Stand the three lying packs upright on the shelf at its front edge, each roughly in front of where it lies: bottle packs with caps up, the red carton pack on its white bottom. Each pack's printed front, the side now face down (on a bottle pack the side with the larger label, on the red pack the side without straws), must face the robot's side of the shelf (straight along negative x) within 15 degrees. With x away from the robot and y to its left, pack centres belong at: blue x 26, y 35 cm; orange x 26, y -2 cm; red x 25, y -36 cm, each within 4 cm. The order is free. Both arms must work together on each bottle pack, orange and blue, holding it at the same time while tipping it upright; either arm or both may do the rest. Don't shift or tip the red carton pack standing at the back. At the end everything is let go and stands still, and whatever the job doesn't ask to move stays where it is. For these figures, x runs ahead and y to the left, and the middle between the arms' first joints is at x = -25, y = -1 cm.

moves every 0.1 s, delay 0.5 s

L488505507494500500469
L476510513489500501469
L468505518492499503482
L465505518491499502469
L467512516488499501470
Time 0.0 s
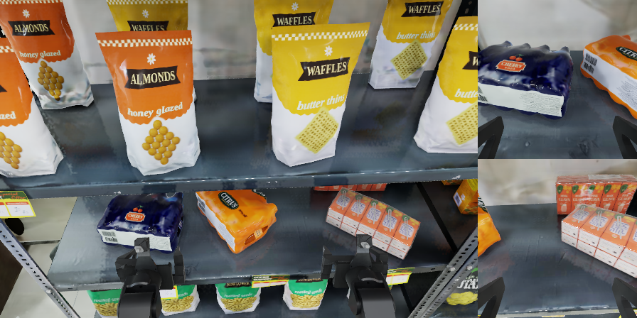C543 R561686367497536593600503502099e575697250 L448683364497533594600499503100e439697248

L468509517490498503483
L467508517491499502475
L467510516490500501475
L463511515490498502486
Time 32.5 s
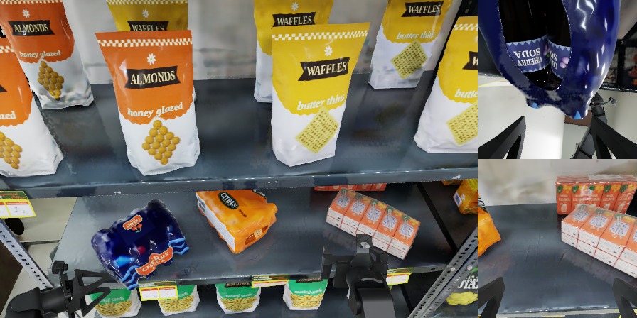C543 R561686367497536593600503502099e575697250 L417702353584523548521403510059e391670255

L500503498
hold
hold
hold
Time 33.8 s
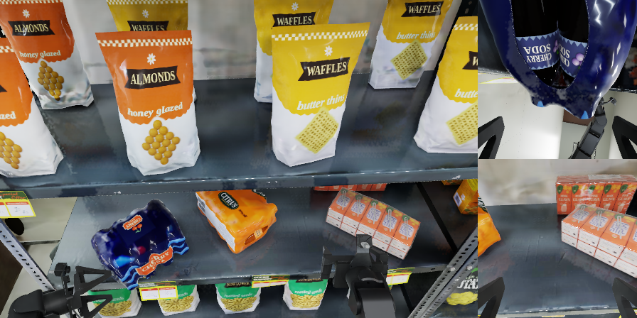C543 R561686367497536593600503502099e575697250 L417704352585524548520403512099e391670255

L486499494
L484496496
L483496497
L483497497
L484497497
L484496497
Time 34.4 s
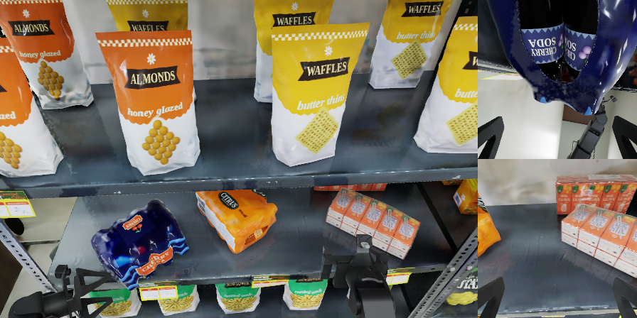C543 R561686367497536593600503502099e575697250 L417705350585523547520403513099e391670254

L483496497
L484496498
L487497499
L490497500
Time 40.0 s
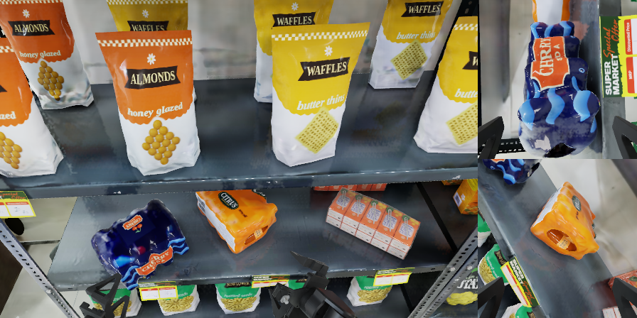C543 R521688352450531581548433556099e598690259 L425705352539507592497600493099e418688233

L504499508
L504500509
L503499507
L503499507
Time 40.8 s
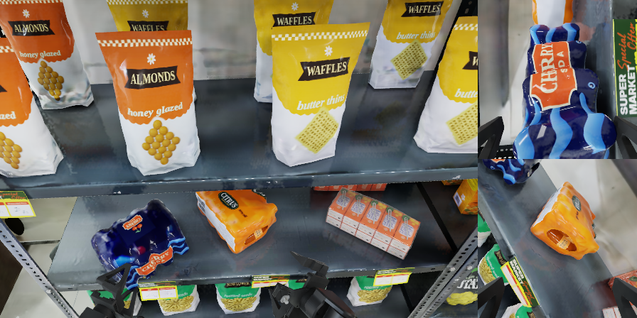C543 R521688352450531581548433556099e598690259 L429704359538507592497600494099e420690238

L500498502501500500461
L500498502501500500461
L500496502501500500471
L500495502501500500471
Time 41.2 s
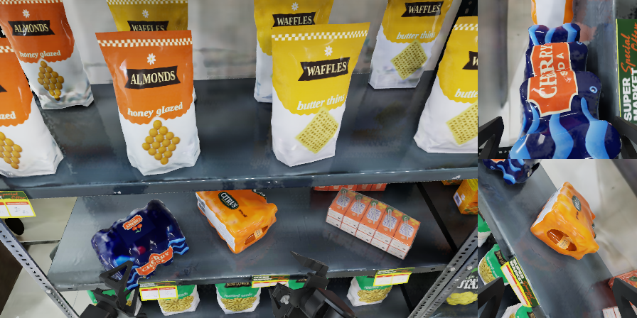C543 R521688352450531581548433556099e598690259 L430705360538507592497600494099e420691239

L500497502501500500471
L500497502
L500497502
L500497502
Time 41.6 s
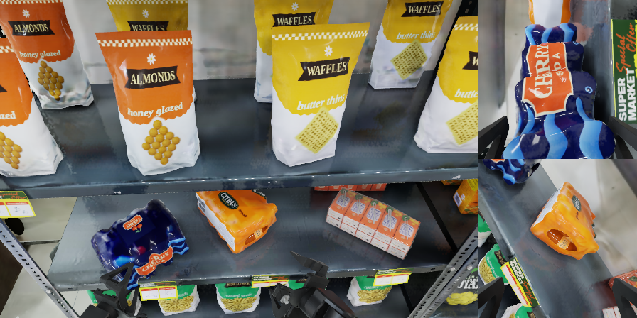C543 R521688352450531581548433556099e598690259 L430706360538508592497600492090e420691240

L501498502
L500498502
L500498501
L500498500
L500498500
L501498500
L501498500
L500498500
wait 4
L496498497500503500490
L491498494500506500490
L485500491500508501490
L477500492500507503490
L475500493499506503490
L476500494499504502490
L477500496499503502490
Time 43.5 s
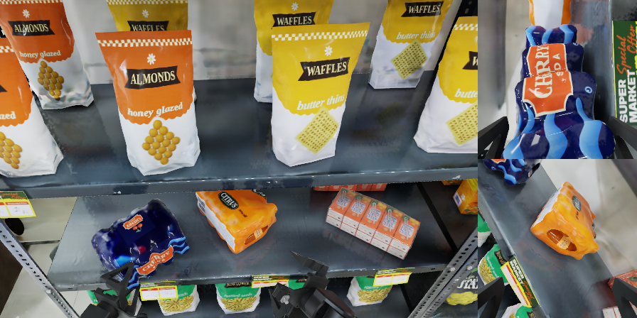C543 R521688352450531581548433556099e598690259 L430706360540508591498600493090e420690240

L479500496499502502490
L479499497499502502490
L478500496499502502490
L478500496499502502490
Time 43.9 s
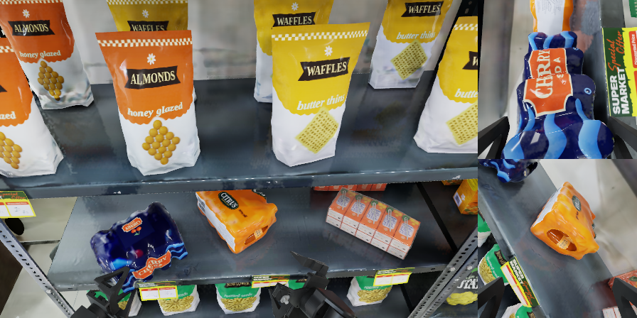C543 R521688352450531581548433556099e598690259 L428706357551507586497600494089e415688240

L480500497
L482499498
L484499499
L484499499
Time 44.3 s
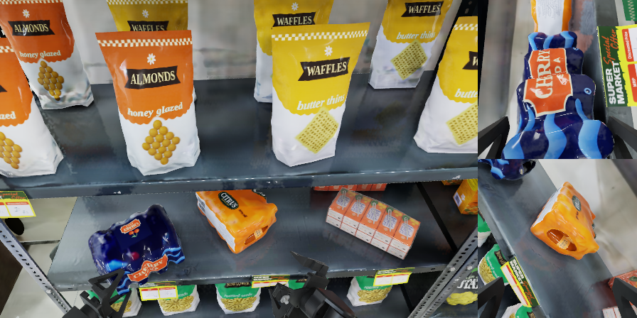C543 R521688352450531581548433556099e598690259 L425706356556507583497600494089e412686241

L484499499
L484499499
L486500499
L491501499
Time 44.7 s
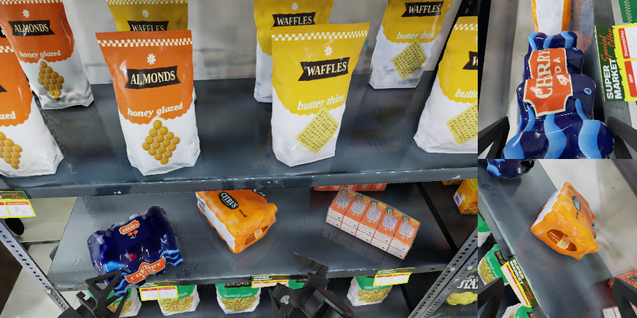C543 R521688352450531581548433556099e598690259 L424706355558507581497600494089e410685241

L496501499
L499502499
L499502499
L499502499
L499502499
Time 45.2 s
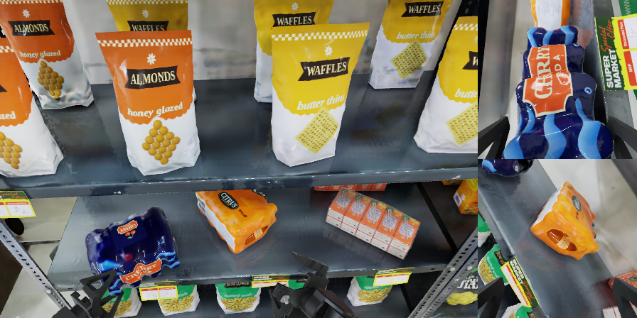C543 R521688352450531581548433556099e598690259 L421705355557508582496600494089e409685241

L499501499
L499502499
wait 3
R477503506508490496500 L500501499500500500514
R455506512516479493500 L500501499500501500512
R444512517516475492500 L500500500500501500511
R447512520517477491500 L505502499
R447513518517477491500 L506503502501501497500
R443513517517476491500 L505503504503501496500
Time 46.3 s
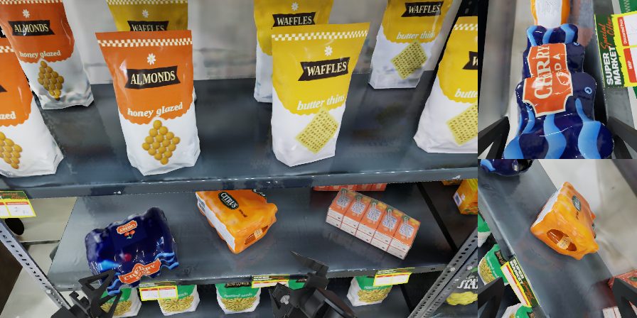C543 R520688352448528580546430555099e598689261 L420705355557508582495600494089e409684241

R443512519517477492500 L504503507504500496500
R444513521516477492500 L504503510504500495500
R446515526511478493500 L506502507503500495500
R449516531507480494500 L507502505501500497500
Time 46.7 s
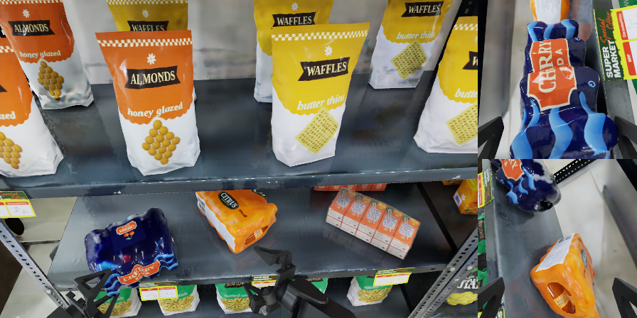C543 R500690356424515564520413544099e595688277 L418704355556508582494600494100e408684241

R452516538504482496500 L508502502500500498460
R454518541500482497500 L508501502500500498460
R474517530499492496500 L508499502501501498467
R493514517498500496500 L508499502501501498467
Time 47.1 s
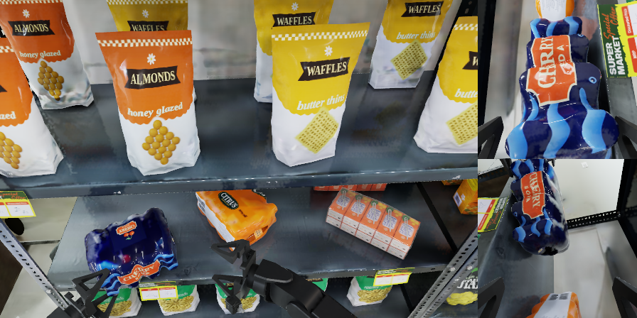C543 R477692361407508536500403523099e584683298 L417705356557502582497600499100e409685243

R504511502 L508500502501500498467
R502508500 L508500502
R500504499 L507499502
R500504499 L505499502
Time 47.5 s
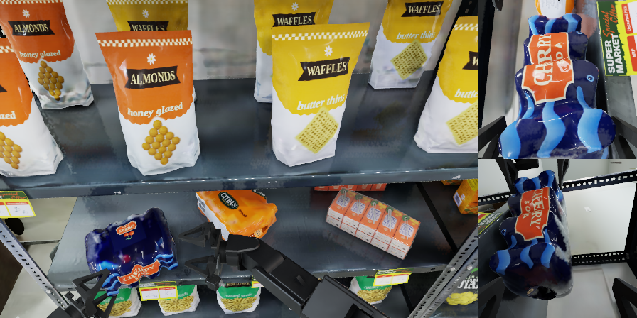C543 R458695372401508510494401516099e565674317 L417706356557502582498600499094e409685244

R500503499 L504499501
R500502499 L503499501
L502499501
L502499500
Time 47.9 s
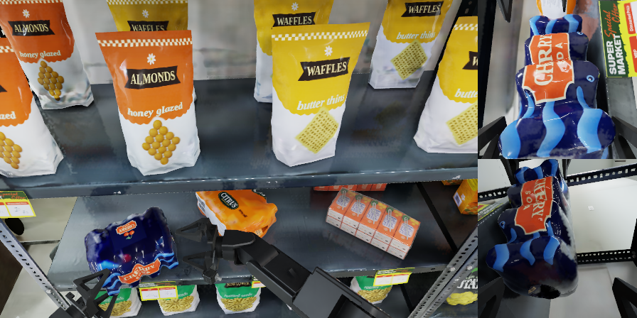C543 R457696375401509510492402516099e560672319 L417706357556501583499600499094e410686244

hold
hold
hold
R497500501 L500495502497501499490
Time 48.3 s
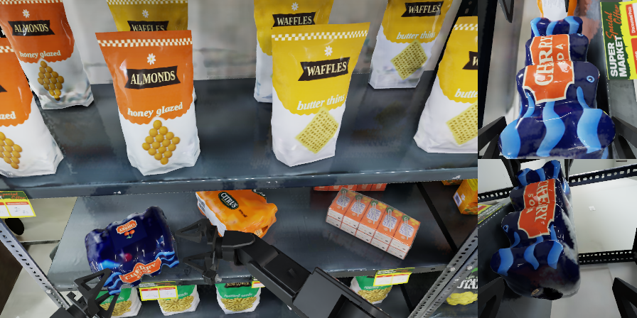C543 R457697374401510509492402517099e560672319 L418706357556501583499600499094e410686244

R494500502 L499492504494501497490
R491500503 L495486505493500498490
R488497503 L490483506492499498490
R485494503 L487483505493500499490
R486492504 L487485504494500500490
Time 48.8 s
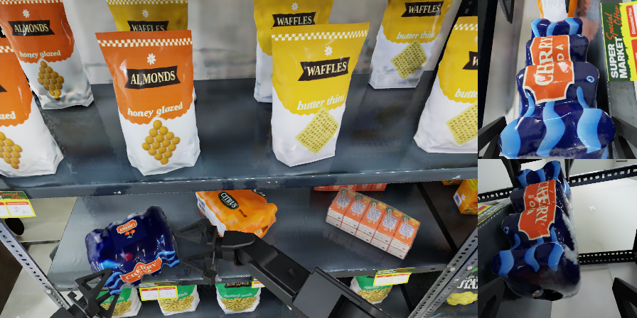C543 R457697374401510509492402517099e560672319 L418706357556501583500600499093e410686244

R487493505 L488489502497499502490
R486494504 L489493501500499503490
R484494503 L489496499501499503490
R484493503e487489509 L489496499500499503490
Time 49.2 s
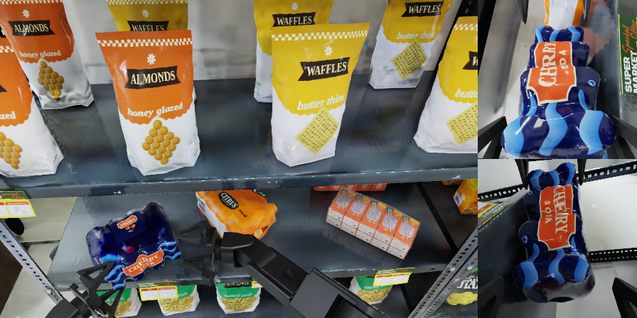C543 R456700375401511510491402518099e558672320 L420702359557505582509599487093e409685245

R485493503e488489510 L489496499500499503490
R487494504 L489496500501499503490
R488493504 L490497499
R488493502 L490497499
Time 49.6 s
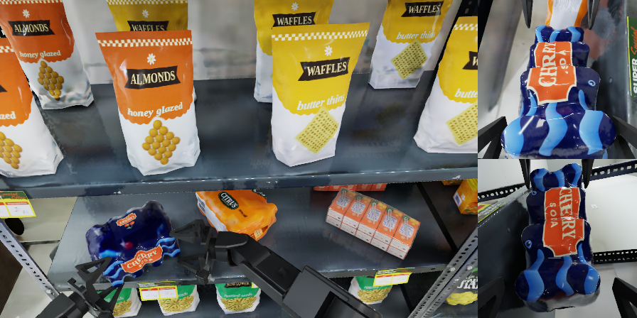C543 R452700376401511510491402518099e555670321 L419700360557508581512598483093e407684245

R488493503 L491497500
R488492503 L493498500
R490492503 L495498500
R493492502 L496497501
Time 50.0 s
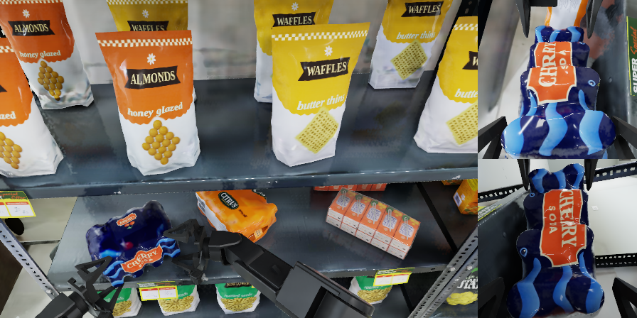C543 R449700376401512509490402518099e551668323 L419700360558508581511598482093e407683245

R495493502502500500461 L497497501
R495492502502500500461 L498497501
R496490503502500501470 L499498501
R496490503502500501470 L499498501
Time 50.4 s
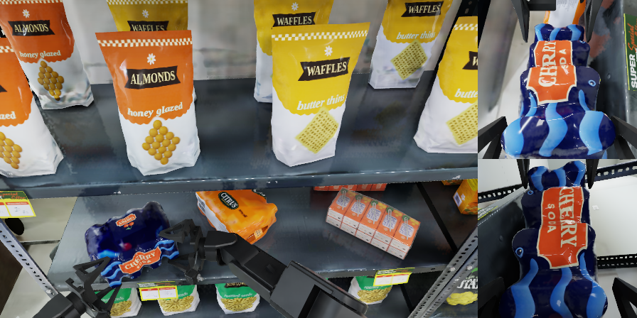C543 R446700376401512510490402518099e548667323 L418700360558509581509598482093e406683245

R496491503501500501470 L499498501
R496491503 L499498501
R497491503 L500498501
R498492502 L500498501
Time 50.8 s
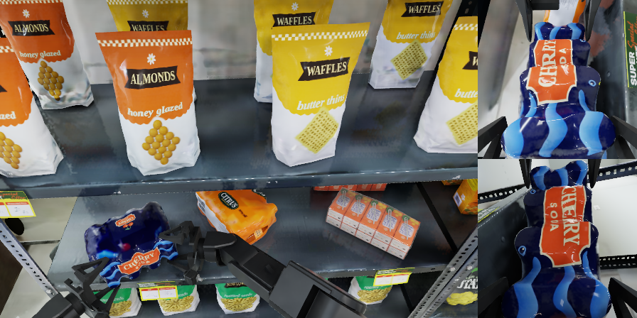C543 R446701376401512510489402518092e547667323 L417700359557509582509598482093e406683245

R498493502 L501498501
R498493502 L501498501
R498493502 L501498501
R498493502 L501498501
R498494501 L501498501
R499494501 L501498501
R499494501
R499495501
R499495501
R499495501
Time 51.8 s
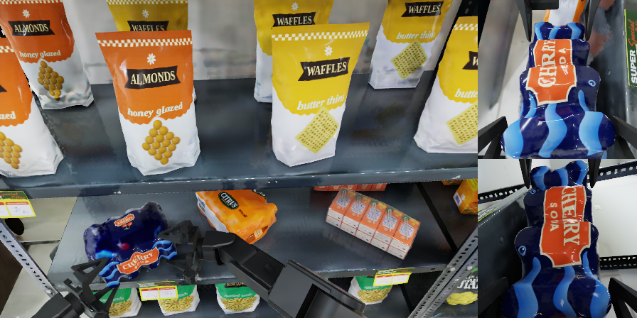C543 R445700376401513510489402518092e547667323 L417700360557509582509598483092e406683245

R499496501
R499496500
R499497500
R499497500
R499497500
R499498500
R499498500
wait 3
R499493501496500499490 L500496500495501498490
R499488501492500497490 L500490501491501496490
R500484499489499495490 L501486499489501494490
R502482498488499494490 L503485497487500493490
R502481497486499494490 L503484496486500493490
R502482495485499494490 L503484495485501493490
R501482496484499494490 L501485496485501492490
R501483497483500494490e501480513 L501486498484502492490
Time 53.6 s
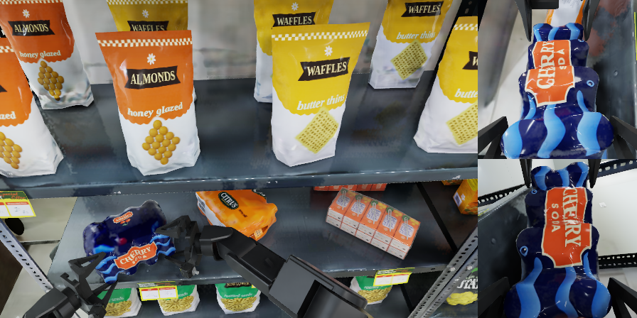C543 R444697377402518509485405526090e548665325 L416696361557513581514596474091e403681246

R503485497484502494490e502484510 L501488500485504492490e486486516
R505489496486502494490 L503492500485505492471e486485518
R511493494487504497490 L507497500486506494472
R515495494488504498490 L511500501489505495472
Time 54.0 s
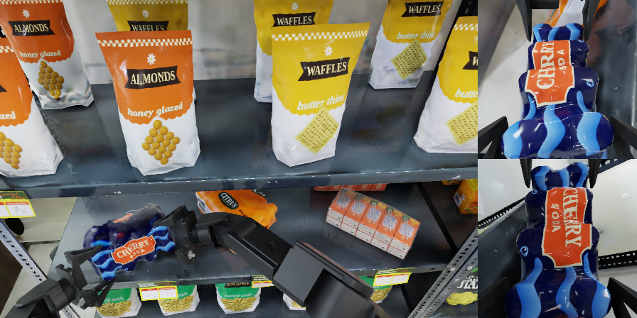C543 R445690376405531503473415545090e551660329 L417690360559524577525586455091e398677247

R519498494489504499490 L515502501490505495490
R520498495489504499490 L516503501490505495490
R520500495490504500490e517507495 L516504501489504495490
R521500496490504500490e517507495 L517505501490504495490
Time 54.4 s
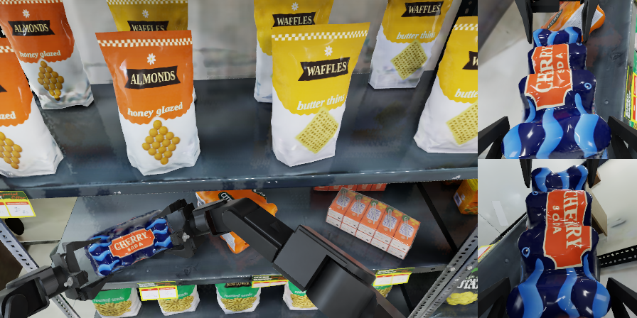C543 R446684375409541499468429563088e552655332 L418683360566532568531571437089e393672253

R523503497491504498490 L519506502490504494490e503499515
R524503498490504499490 L520507502490504494490e503498516
R523504497490504500490 L520507502490505495490
R522504497489504500490 L519507501489504495490
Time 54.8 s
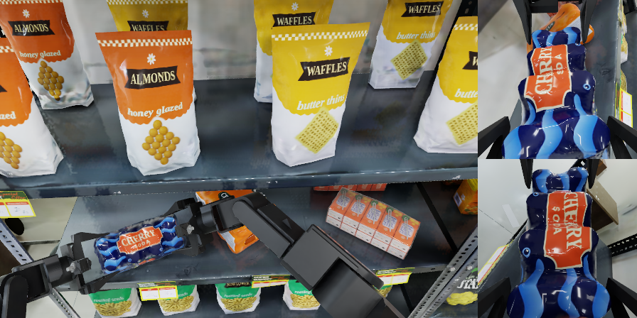C543 R452682373411545499469440574087e556657331 L423680361572536559529562427088e392670260

R524505499489504499490 L521508503488504495490
R525505500489505499490 L524508504488504493490e507499519
R524506502487505499490 L522508506487504493490e506497521
R521509502485504500490e510501498 L517512507485504496476
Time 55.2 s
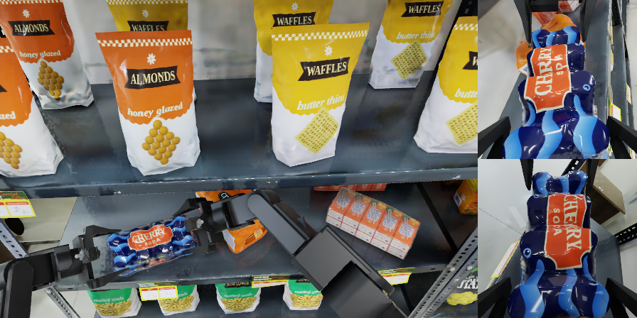C543 R459680373412548499471449581087e561659330 L429679362577539551526553419087e392669267

R513511505486503499490e505491505 L512510505489502496517
R510512510489501497490 L511511501494501495517e500498503
R507514513493500497518 L510507495495501496515e495497497
R503516513495500498518 L504516486491501501500
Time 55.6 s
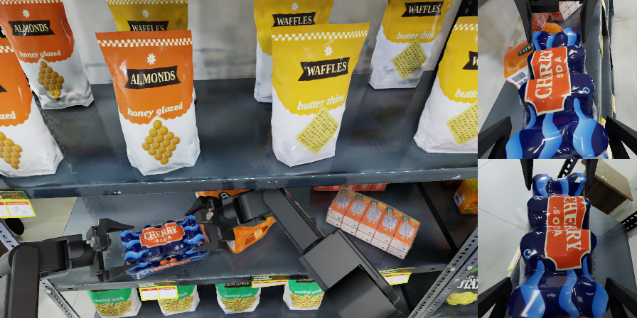C543 R467679373414551499474459588085e563661328 L437678364581541542524542412085e394669275

R502526510495499495517 L500511486492500501500
R505547504491500493500 L502508485493501500500e482485489
R510554501489500493500 L500512481493501501500e475479483
R510544500490500496500e501492504 L497522475492502504500
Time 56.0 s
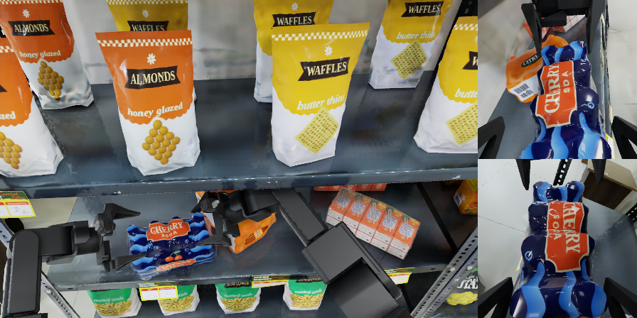C543 R469677376413549495478470593083e564658330 L441673368584538539525538411098e394666281

R511538498492501495500e503495502 L502524481493502501500
R515537493492500495500 L505527487493502500500e492493492
R516536492491500498500 L503524491493501500500e490489495
R517536493491501498500 L497528490492501504500
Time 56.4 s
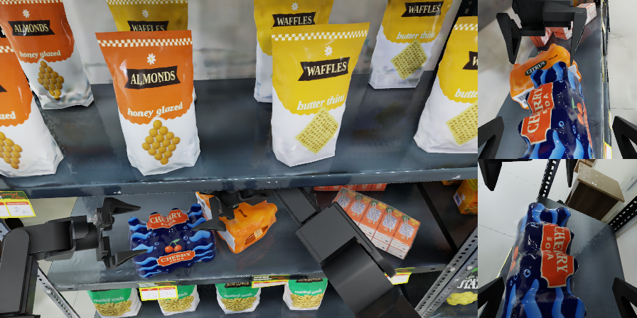C543 R466671384411545496479466591100e561649335 L441666366584537540526537411099e390662279

R518537495491502496500 L499523493493501501500
R517535494491501498500 L501521494494501499500
R517534494491501498500 L501516498495500498500e495492499
R518534495492502497500 L503514497496500499500e493489499
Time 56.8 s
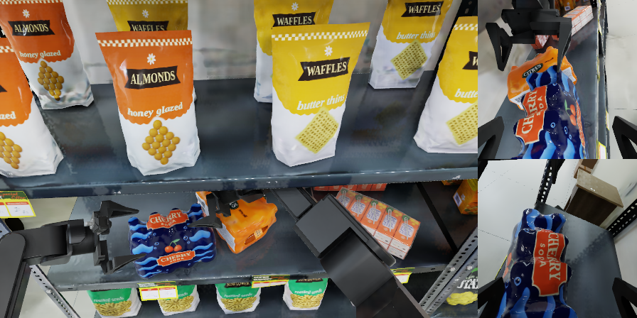C543 R463669385409541495479465591100e560645338 L442666362584538539525537410099e385657275

R517535496492502497500 L498512495497501503500
R516537495492501496500 L493499500
R515540494491501495500 L496497502
R515541494491501495500
